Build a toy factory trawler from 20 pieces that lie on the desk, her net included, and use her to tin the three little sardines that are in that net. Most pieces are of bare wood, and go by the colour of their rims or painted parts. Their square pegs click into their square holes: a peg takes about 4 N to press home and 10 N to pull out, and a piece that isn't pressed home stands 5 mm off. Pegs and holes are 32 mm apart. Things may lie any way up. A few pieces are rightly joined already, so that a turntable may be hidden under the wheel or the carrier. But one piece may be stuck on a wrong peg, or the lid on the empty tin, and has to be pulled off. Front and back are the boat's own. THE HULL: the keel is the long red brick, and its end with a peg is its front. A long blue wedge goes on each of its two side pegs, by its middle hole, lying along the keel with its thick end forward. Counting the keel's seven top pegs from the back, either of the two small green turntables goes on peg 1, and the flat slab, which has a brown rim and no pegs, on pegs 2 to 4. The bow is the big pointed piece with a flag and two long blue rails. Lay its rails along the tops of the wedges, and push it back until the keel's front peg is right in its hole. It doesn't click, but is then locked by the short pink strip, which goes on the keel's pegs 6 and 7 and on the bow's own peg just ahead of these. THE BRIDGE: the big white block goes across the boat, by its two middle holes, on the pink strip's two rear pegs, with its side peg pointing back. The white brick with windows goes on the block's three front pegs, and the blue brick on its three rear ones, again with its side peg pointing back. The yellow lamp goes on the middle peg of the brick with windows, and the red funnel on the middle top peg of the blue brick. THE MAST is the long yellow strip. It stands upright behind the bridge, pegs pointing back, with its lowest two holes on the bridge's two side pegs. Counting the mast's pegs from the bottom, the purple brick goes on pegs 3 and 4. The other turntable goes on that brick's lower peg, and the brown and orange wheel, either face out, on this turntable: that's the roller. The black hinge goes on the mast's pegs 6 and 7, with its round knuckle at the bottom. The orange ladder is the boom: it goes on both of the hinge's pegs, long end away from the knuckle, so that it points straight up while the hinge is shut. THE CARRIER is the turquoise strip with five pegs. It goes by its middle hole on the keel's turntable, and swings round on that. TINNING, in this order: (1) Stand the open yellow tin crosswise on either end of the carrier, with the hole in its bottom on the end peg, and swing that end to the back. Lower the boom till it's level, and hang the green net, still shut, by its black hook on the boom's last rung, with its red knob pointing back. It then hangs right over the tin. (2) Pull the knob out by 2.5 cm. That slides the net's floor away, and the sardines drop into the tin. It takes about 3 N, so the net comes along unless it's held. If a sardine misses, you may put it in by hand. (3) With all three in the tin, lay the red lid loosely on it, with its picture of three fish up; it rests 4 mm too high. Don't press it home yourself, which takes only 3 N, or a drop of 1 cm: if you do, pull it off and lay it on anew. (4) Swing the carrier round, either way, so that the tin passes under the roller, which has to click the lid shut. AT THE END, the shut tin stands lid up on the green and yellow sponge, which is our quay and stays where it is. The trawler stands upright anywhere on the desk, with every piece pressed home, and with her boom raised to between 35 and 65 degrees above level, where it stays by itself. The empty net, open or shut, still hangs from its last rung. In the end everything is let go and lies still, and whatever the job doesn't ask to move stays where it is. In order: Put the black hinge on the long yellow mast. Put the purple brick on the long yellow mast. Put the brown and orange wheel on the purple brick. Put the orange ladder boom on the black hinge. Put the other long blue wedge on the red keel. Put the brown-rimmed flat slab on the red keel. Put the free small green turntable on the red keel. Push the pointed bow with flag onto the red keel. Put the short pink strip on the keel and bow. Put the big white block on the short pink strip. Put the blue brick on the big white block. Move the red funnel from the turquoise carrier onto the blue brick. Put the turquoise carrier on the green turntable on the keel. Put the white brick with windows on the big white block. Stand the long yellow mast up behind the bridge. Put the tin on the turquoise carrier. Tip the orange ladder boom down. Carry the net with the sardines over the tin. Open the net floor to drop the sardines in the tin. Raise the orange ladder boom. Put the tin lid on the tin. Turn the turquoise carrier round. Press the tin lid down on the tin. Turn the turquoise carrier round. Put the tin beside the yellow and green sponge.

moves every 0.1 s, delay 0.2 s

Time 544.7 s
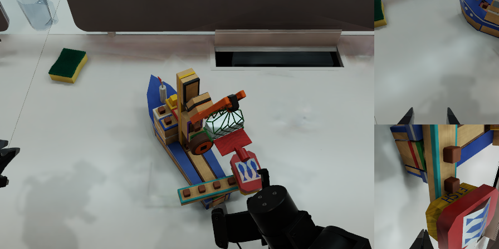C556 R531658315487571570486429569000 L420634331539564566586501449028

R481477469496507500500
R471474469493511501500
R466469476492516501500
R468467483491519500500
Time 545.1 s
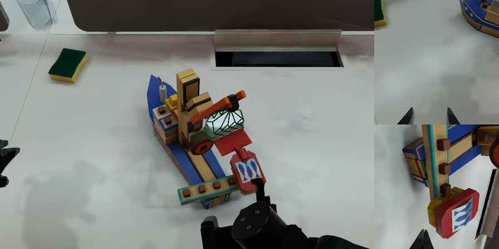C556 R524649306488572568488431571000 L420634331539564566586501449028

R469468493492521500500
R469471499492522499500
R473484509494523497500
R476495515495522497500
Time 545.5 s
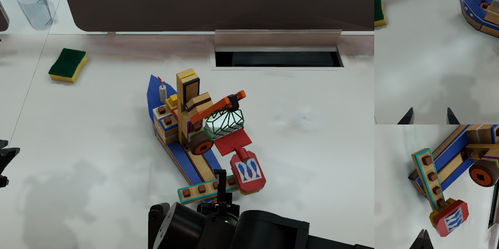C556 R506634301500580560509440580000 L420634331539564566586501449028

R488501512497515497500
R493510515498512497500
R493519521499511497500
R490526525499512497500
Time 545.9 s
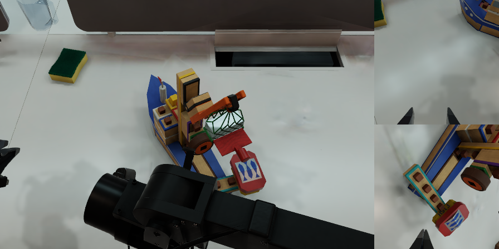C556 R498633306513582555524443579000 L420634331539564566586501449028

R494528525500509498500
R497528524500507498500
R498530525500506498500
R499520516501503499500
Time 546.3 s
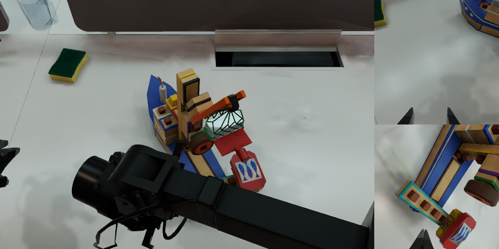C556 R494642315522583552533444576000 L420634331539564566586501449028

R500520516501502499500
R501524519
R502530522501502498500
R502519514
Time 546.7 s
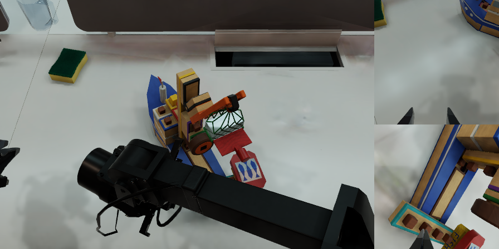C556 R493651322524583551536444574000 L420634331539564566586501449028

R503515510
R506515510
R507517512
R506514510500499497500
